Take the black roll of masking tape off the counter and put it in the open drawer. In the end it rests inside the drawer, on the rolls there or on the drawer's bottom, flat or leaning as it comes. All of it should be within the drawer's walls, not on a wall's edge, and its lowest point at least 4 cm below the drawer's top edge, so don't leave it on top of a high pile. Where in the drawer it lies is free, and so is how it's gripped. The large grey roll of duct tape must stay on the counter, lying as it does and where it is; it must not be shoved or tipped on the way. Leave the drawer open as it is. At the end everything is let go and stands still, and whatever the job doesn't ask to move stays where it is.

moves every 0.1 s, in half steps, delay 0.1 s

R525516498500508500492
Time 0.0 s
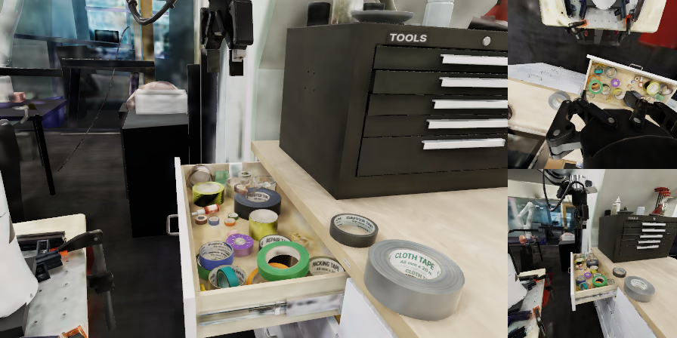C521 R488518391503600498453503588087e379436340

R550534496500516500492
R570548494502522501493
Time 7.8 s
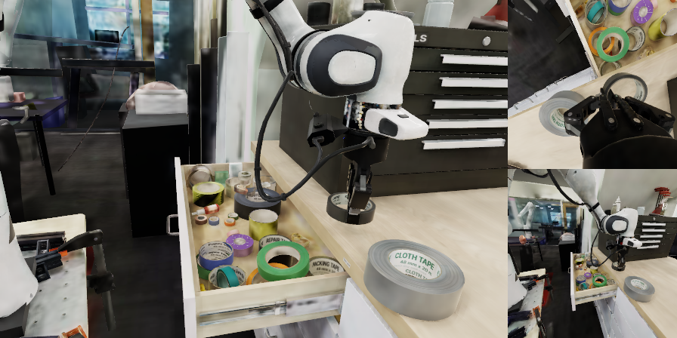C521 R549578389499600501520499598011e452450365

hold
R503504499
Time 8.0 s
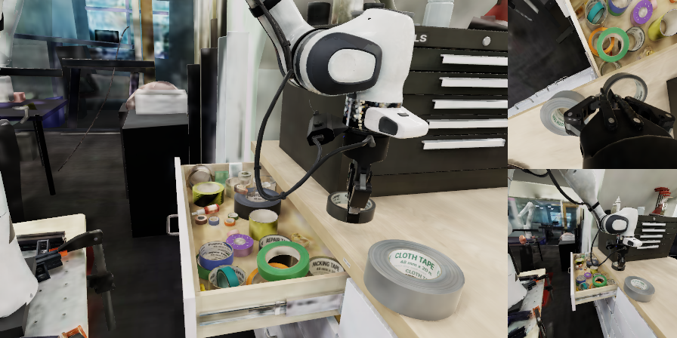C521 R549578389499600501520500598011e452449365

R503504499
R504502500
R504502500
R504502500
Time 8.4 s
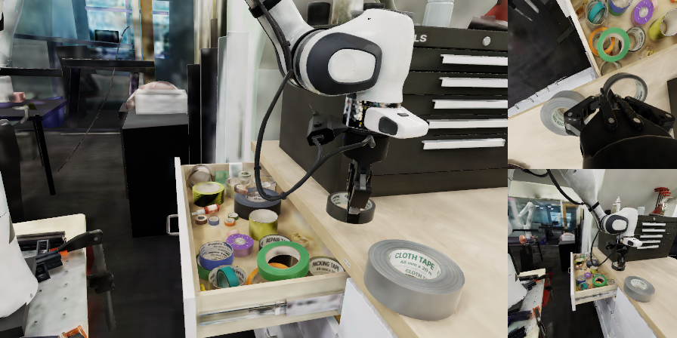C521 R549578389499600500519500598011e452449365

R504502502
R504502502
R504502502
R504502502
R504502502
R504502502
R504502502
R504502502
R504502502
R480502520500494500490
R458500540500490500490
R445498550500488500490
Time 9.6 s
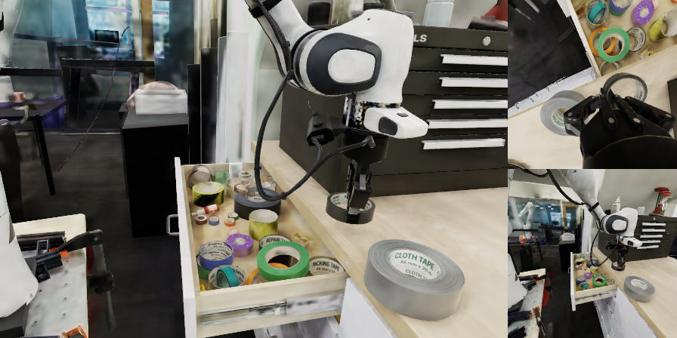C521 R549578389499600500519500598011e452449365

R428496558500486500490
R417490559501486498490
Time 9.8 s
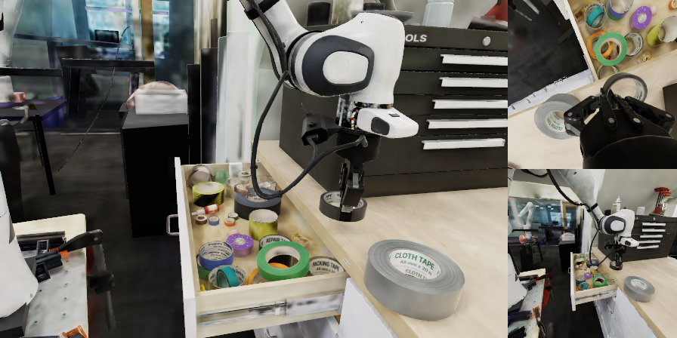C521 R545579393498600500515501599011e451449366

R412486559502486496490
R427486542502490495490
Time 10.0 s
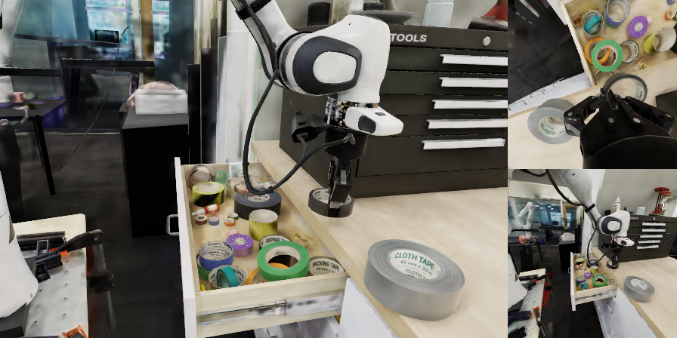C521 R541580398497600499512501599011e449448367

R427486542501490494490
R424488543501490494490
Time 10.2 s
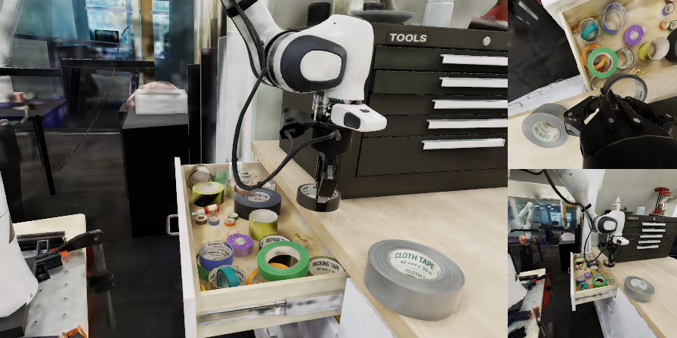C521 R536579403497600500509501600011e447447368

R416490550501488494490
R429490541502490495490
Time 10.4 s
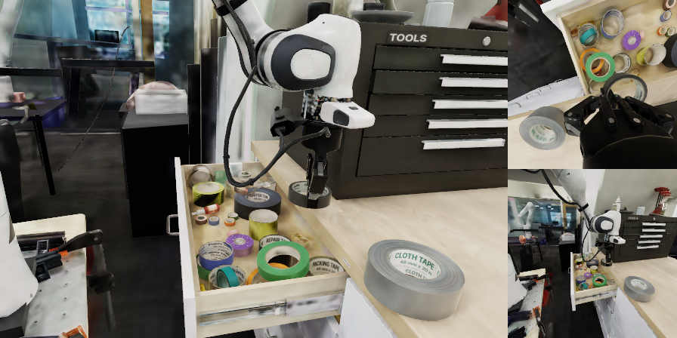C521 R531579406497600499506501600011e444445369

R427492542502490495490
R427494542502490495490
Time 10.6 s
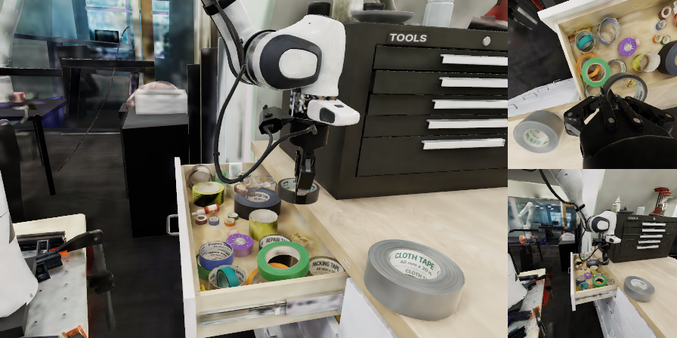C521 R526579410497600499503501600011e442444369

R420496547502488495490
R432494540502490495490
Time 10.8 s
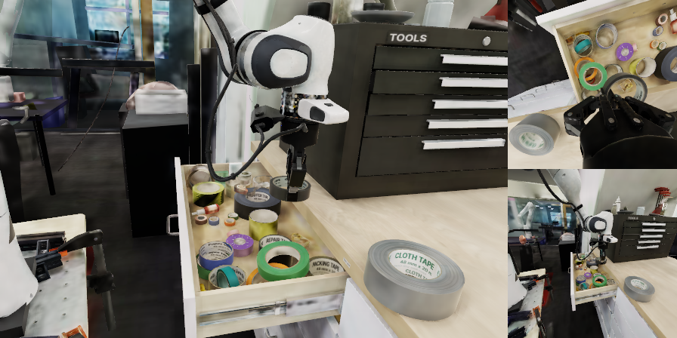C521 R522580414498600499501501600011e440443370

R429496541502490495490
R428498542502490495490
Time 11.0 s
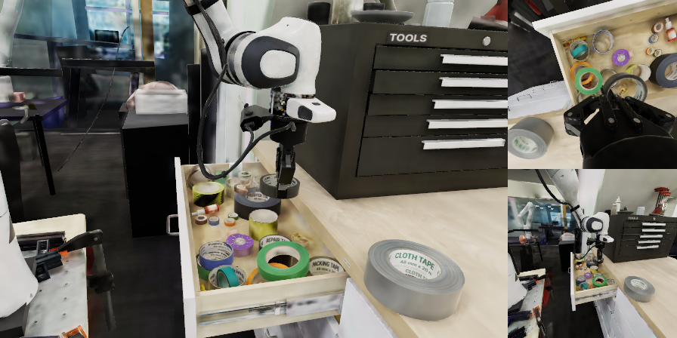C521 R517580418498600499498501600011e439443371

R422502548502488495490
R435502539502490496490
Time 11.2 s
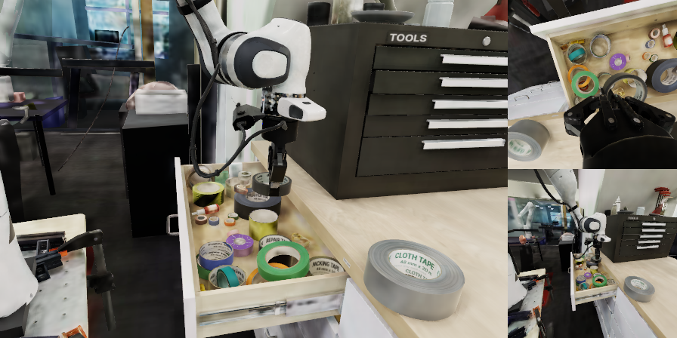C521 R513581421498600499495501600011e437442371

R432504540502490496490
R431508541502490495490
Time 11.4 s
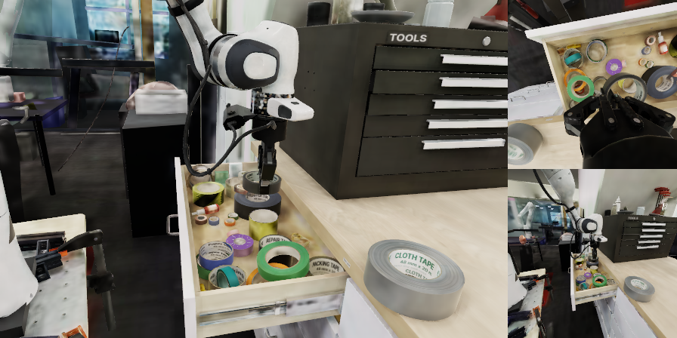C521 R508582425497600499492501600011e436442372

R427512546502488495490
R437510538502490495490
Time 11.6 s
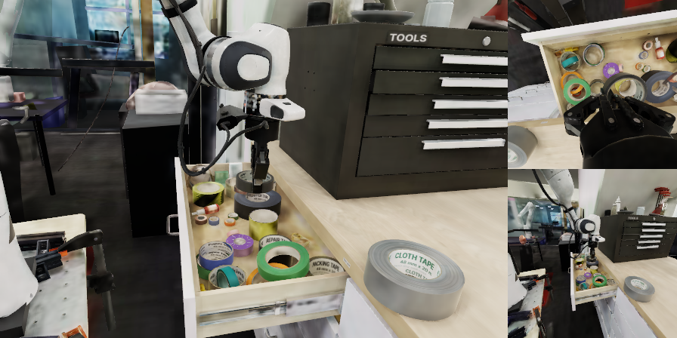C521 R503583429498600499490501599011e435442373

R437516538504490495490
R437524538504490495490
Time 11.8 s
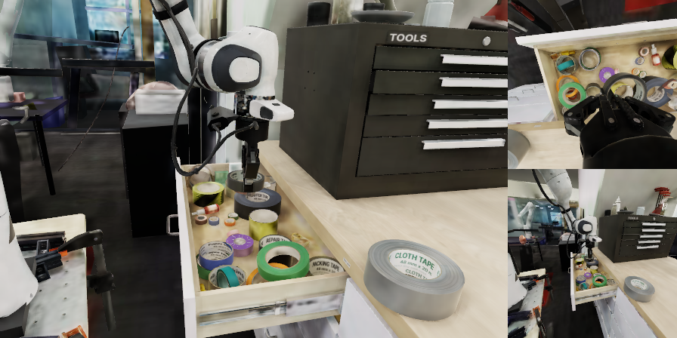C521 R498584433498600498487501599011e434442374

R432532544504488495490
R445530535502492496490
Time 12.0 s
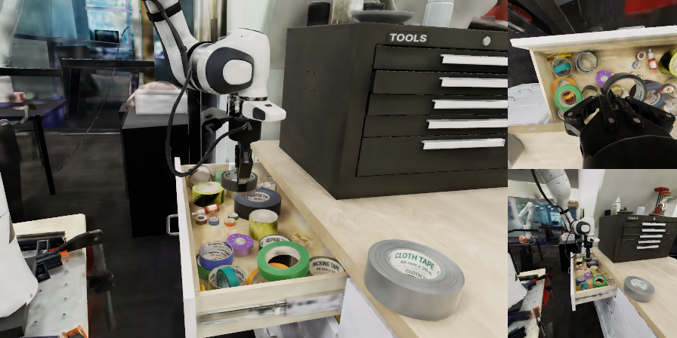C521 R494586436498600499484501599011e434442376

R446542537502490496490
R451552537503490497490
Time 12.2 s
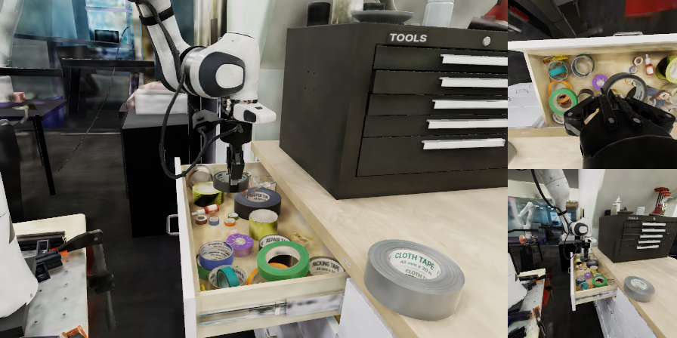C521 R490588439498600499481501598011e434443377

R447564540503488497490
R457554531503490497490
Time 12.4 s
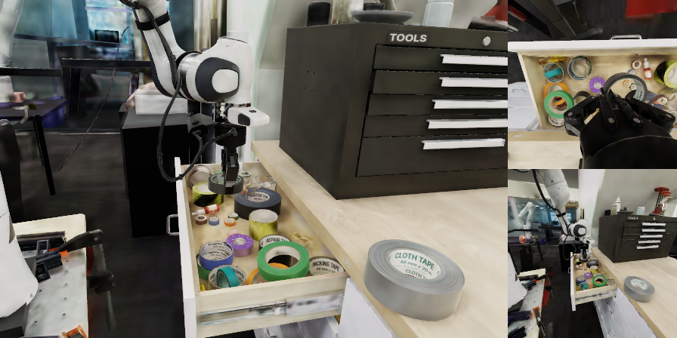C521 R486591441499600498479501598011e434444379

R462564527503494499490
R469570526
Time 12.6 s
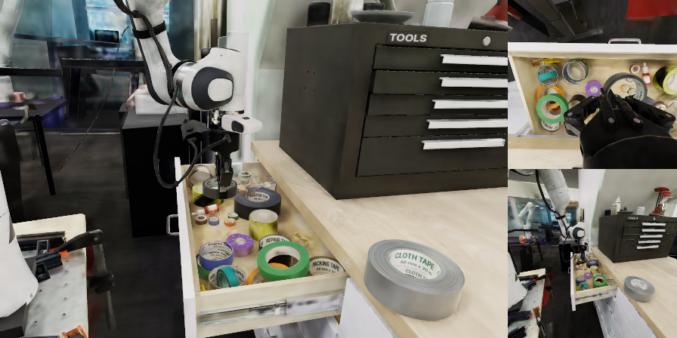C521 R483596444499600498476501597011e436446382

R472576523
R479570521
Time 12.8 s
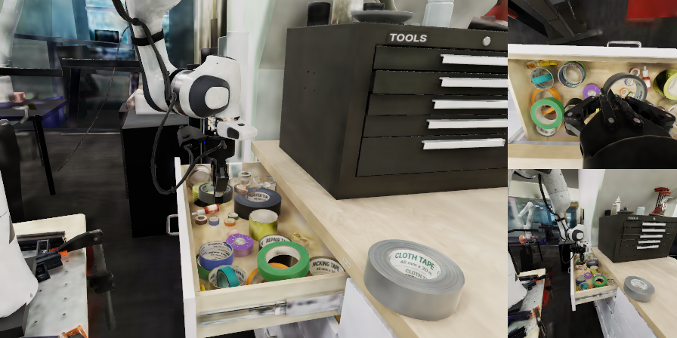C521 R480600445498600498475501597011e437448385

R490564517
R500554515
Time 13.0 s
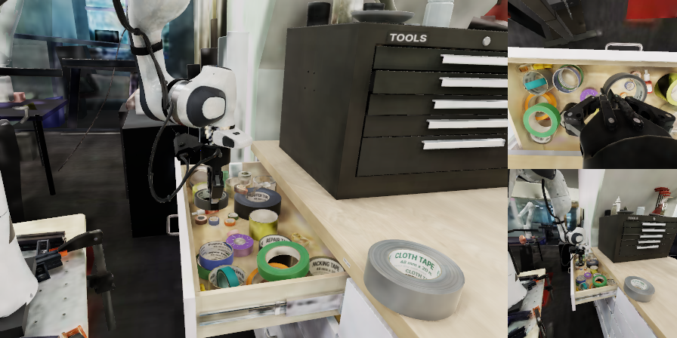C521 R477606446498600499475501597011e439450388

R506544511
R507538510
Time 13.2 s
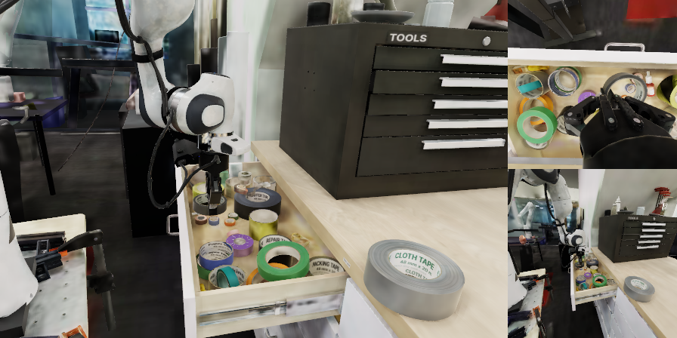C521 R477609447498600499475501597011e441453390

R506532507
R506526507
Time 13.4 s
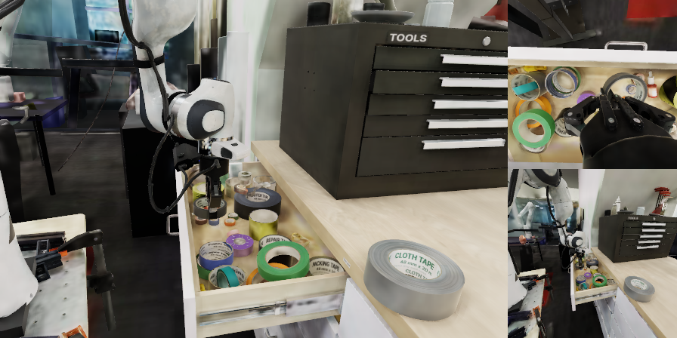C521 R477612447498600499475501597011e442455391

R506524507
R506522507
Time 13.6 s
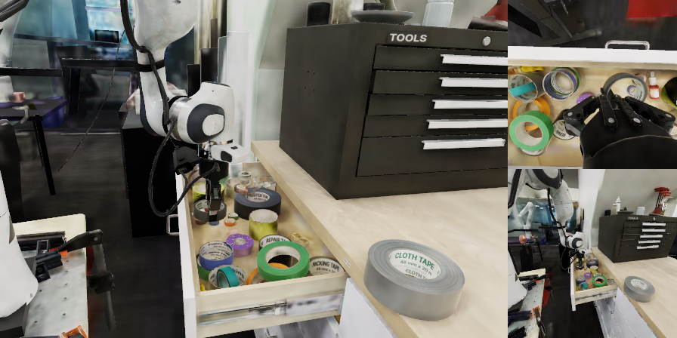C521 R477614448498600499475501597011e443456393

R504522506
R505518504
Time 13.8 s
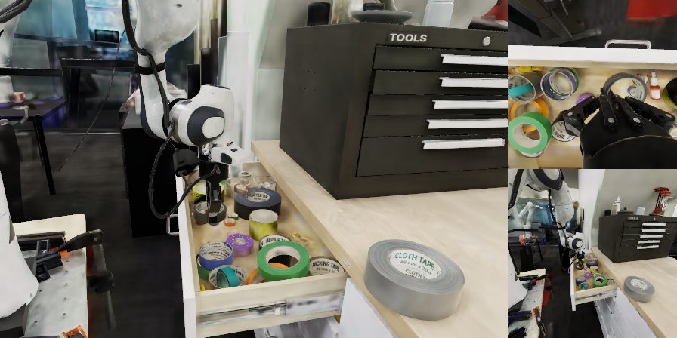C521 R477615448498600499475501597011e443457393

R505512504
R506506505
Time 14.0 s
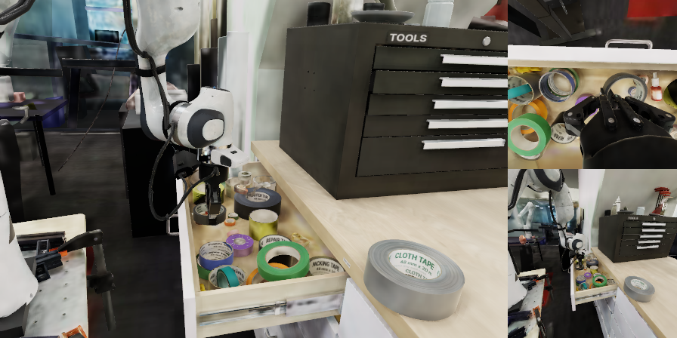C521 R476617448498600499475501597011e444458394

R507502503
R507502503
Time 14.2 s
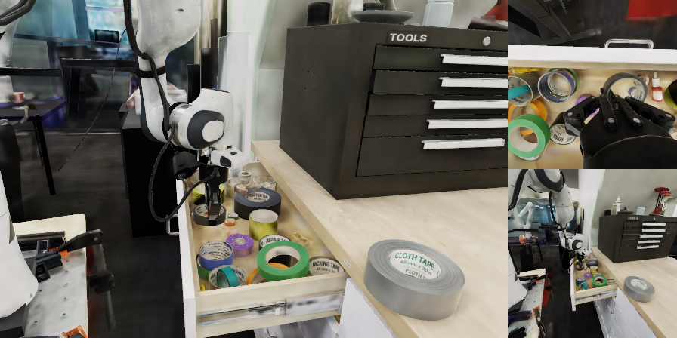C521 R476617448498600499476501597011e444458394

R504502502
hold
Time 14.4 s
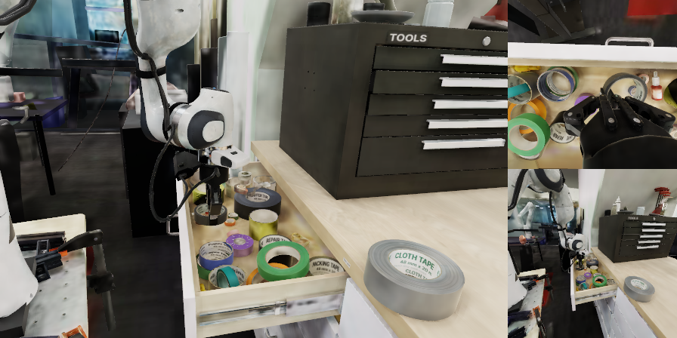C521 R477617448499600499476500597011e444458395

hold
hold
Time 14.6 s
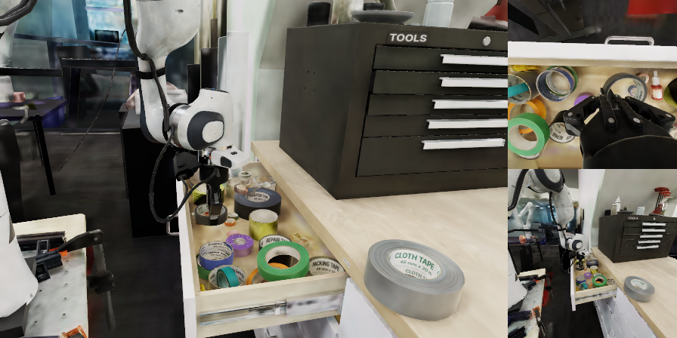C521 R477617449499600500475500597011e443458395

hold
hold
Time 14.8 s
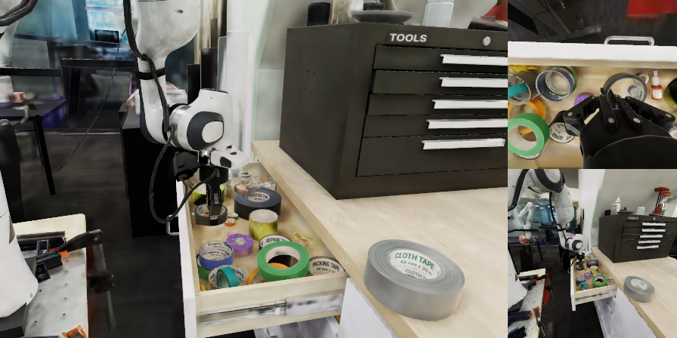C521 R477618449499600500475500597011e444459395

R496520494
R494542493
R493560492
R494568495
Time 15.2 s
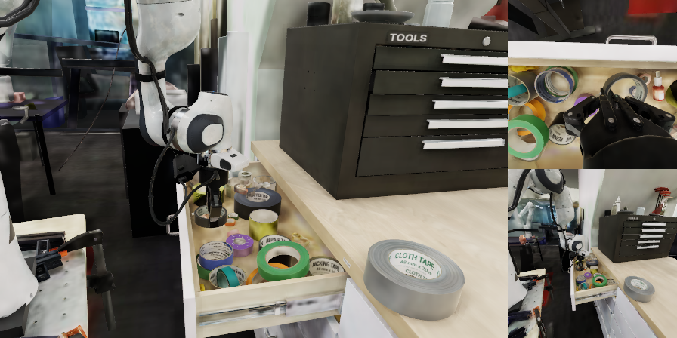C521 R477620448500600500475500597011e444460396

R497562501
R502550505
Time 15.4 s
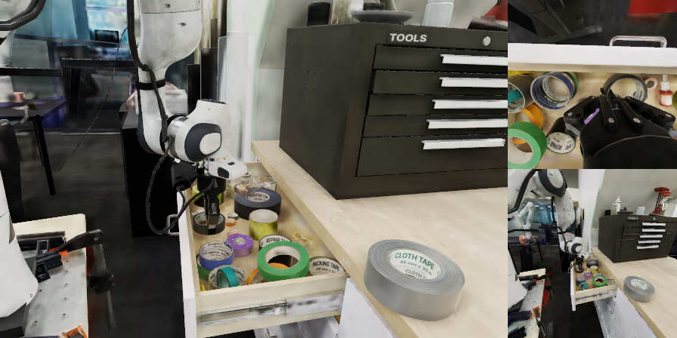C521 R476625447499600500475500597011e446463398

R507536510
R507526510
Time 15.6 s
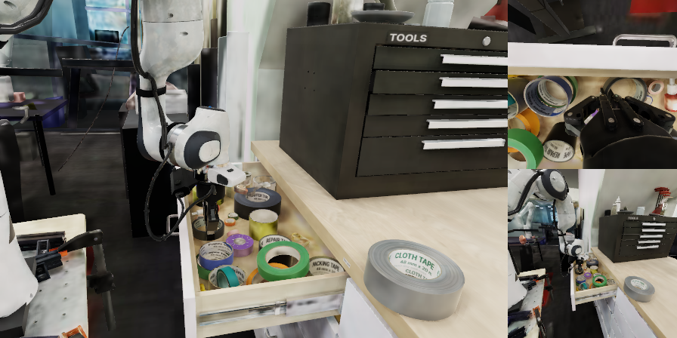C521 R475628446499600500475500597011e447466400

R507514510501500498519
R507508508501500498519
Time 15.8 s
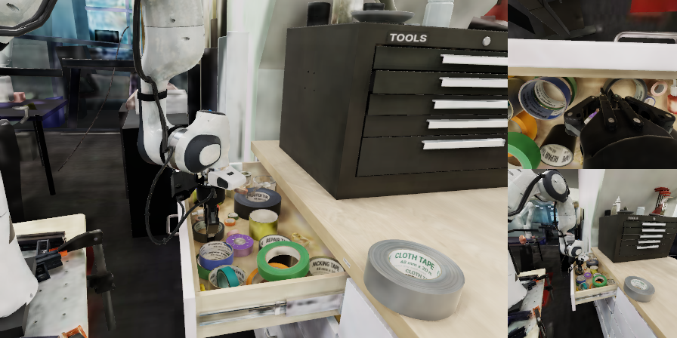C521 R476630447499600500475500597011e447467401

R506504507500500500519
R504504506500500500511
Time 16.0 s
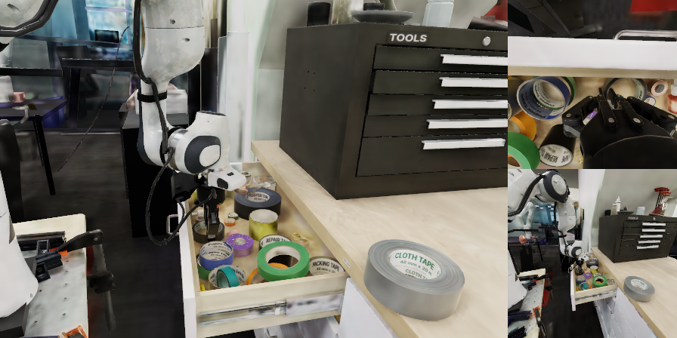C521 R476630447500600500475500597023e447467401

R504504506
R503504503
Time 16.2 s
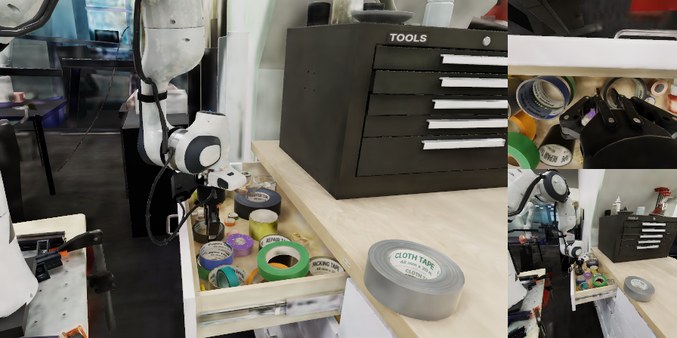C521 R476630447500600500475500597030e447467401

R503504503
R501504503
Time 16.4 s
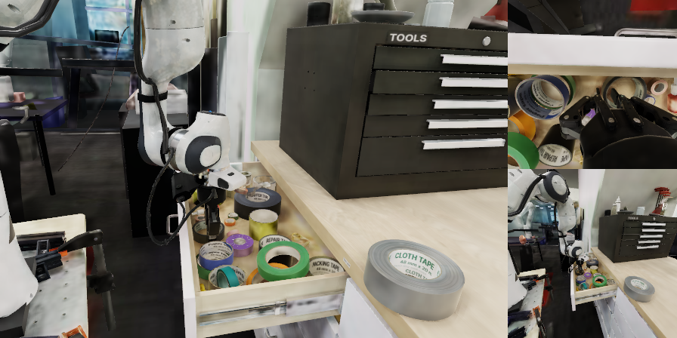C521 R476631447500600500475500597030e447468401

hold
hold
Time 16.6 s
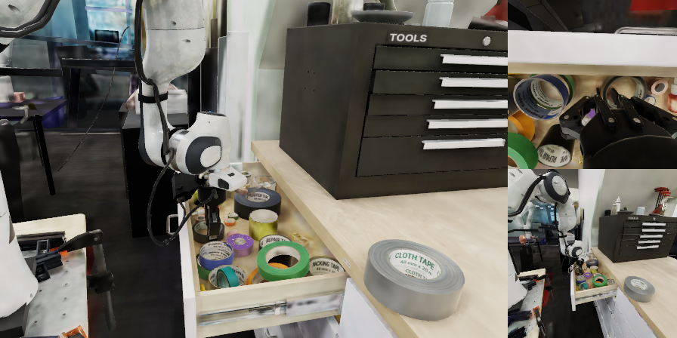C521 R476631448500600500475500597030e447468402

hold
hold
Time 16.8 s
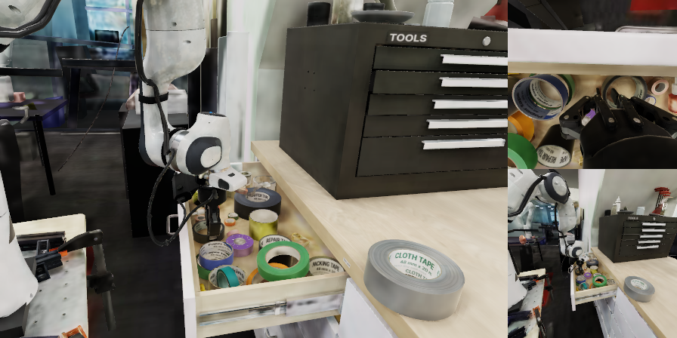C521 R477631448500600500475500597030e447468402

R498452499
R498408499
R497364497499500502523
R491332490497500501522
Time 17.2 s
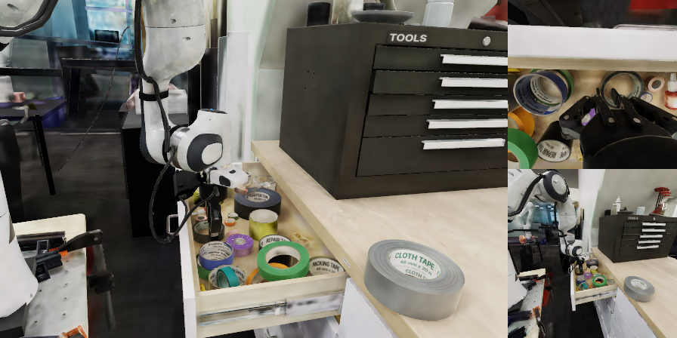C521 R478627450501600501475499597031e446466400

R485318480497502503540
R480360471498502504540
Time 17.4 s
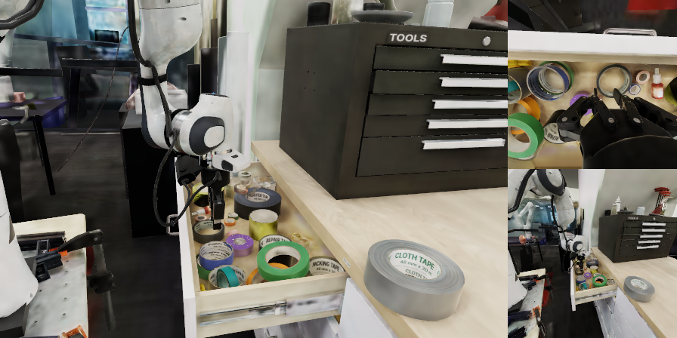C521 R479617451502600501475500597045e443459396

R474366469498502505538
R474412469498500505529
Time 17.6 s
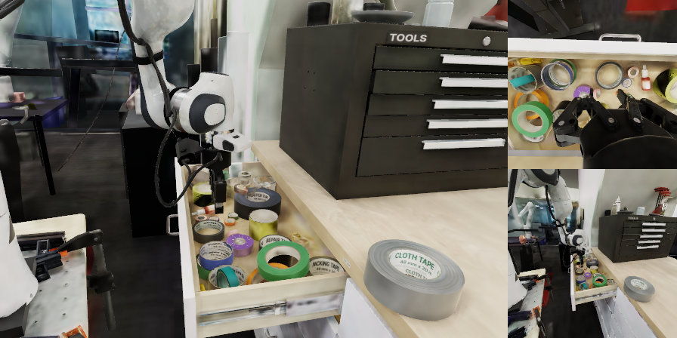C521 R480606451502600501476500597063e439452391

R475444472498500505521
R478468475499498506512
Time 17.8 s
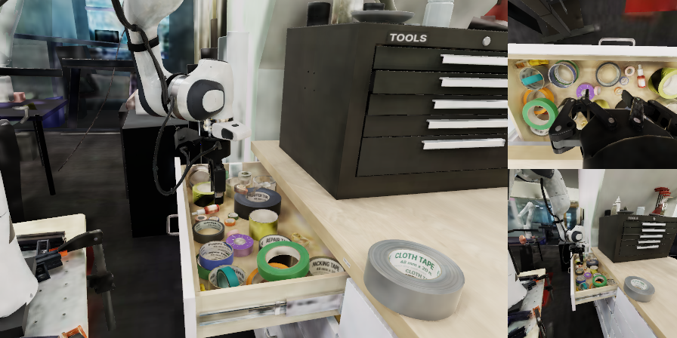C521 R479600451502600500476500597080e436448387

R478484477499498506500
R481490478499498506500
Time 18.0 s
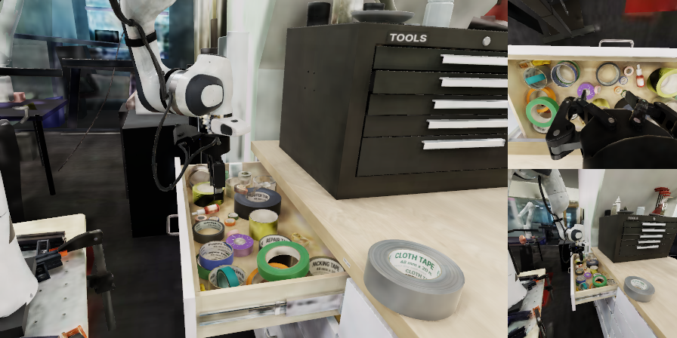C521 R479598450503600500476500597088e435447386

R482488481499498506500
R486488483
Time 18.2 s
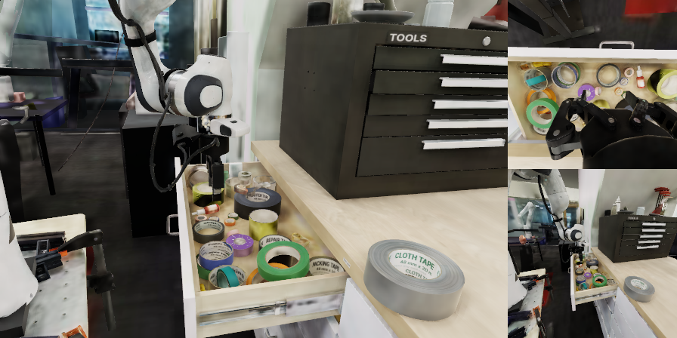C521 R478599449501600500476500597088e435447386

R491488490
R496490494
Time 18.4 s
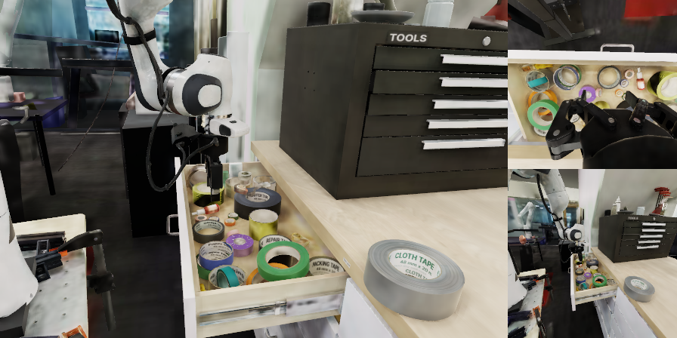C521 R477598448500600500476500597088e434446385

R498496499
hold
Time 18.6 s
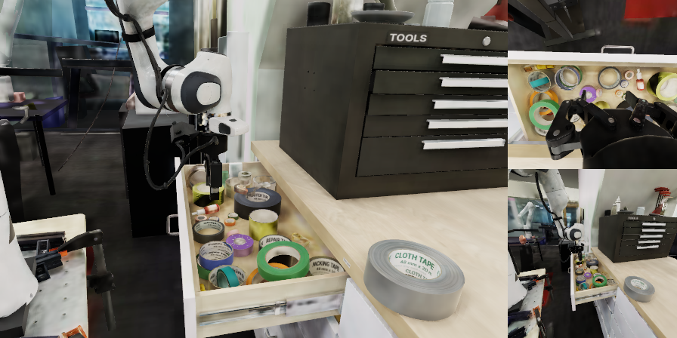C521 R476597448500600500476500597088e434446384

hold
R501504503
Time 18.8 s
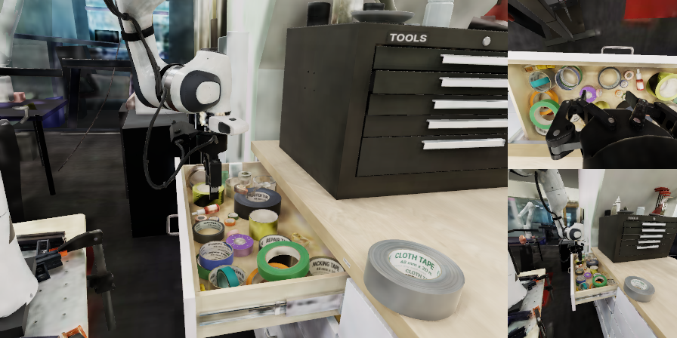C521 R476597447500600500475500597088e433445384

R501504503
R501504503
R501504503
R501504503
R501504503
R501504503
R501504503
R501504503
R501504503
R503502503
R503502503
